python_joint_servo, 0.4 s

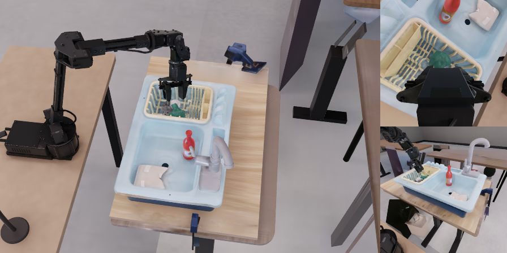R joints 31 16 -4 -26 92 89, 314 113 86, 0 -46 -89, -83 -50 25, 34. Camera 446 -691 1029, -7 59 -80, 99 11 0
arm.servo_j([0.550, 0.271, -0.066, -0.453, 1.598, 1.560])
arm.gripper.move(0.034)

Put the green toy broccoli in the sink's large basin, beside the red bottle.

arm.servo_j([0.537, 0.296, 0.013, -0.463, 1.500, 1.594])
